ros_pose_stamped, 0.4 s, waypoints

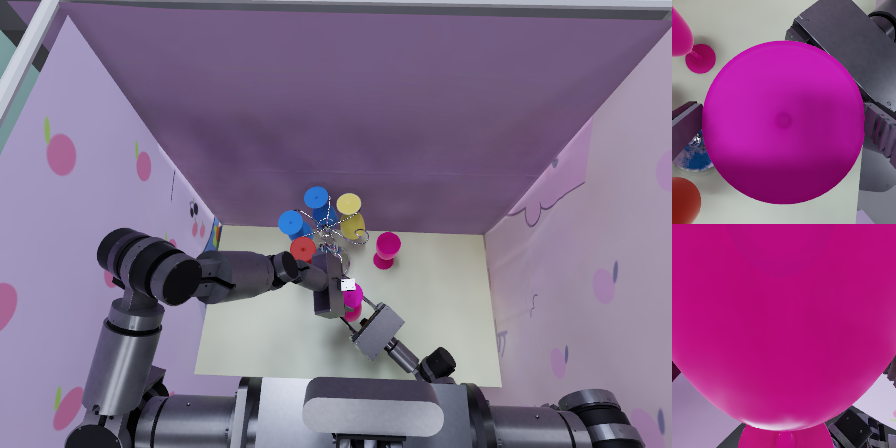R 304 13 232, 64 74 20, -76 65 1, 78. L 306 19 343, 5 -45 -89, -99 -11 0, 75. Camera 52 38 1330, 42 2 -91, 3 -100 -1
right_pose: {position: {x: 0.3038, y: 0.0131, z: 0.2323}, orientation: {x: -0.262, y: 0.576, z: 0.326, w: 0.702}}
right_gripper: {position: 0.0780}
left_pose: {position: {x: 0.3063, y: 0.0193, z: 0.3435}, orientation: {x: 0.724, y: -0.649, z: 0.173, w: 0.158}}
left_gripper: {position: 0.0750}

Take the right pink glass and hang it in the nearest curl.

right_pose: {position: {x: 0.2503, y: -0.0402, z: 0.2340}, orientation: {x: -0.263, y: 0.575, z: 0.328, w: 0.702}}
left_pose: {position: {x: 0.3103, y: 0.0191, z: 0.3427}, orientation: {x: 0.730, y: -0.642, z: 0.172, w: 0.159}}
left_gripper: {position: 0.0343}
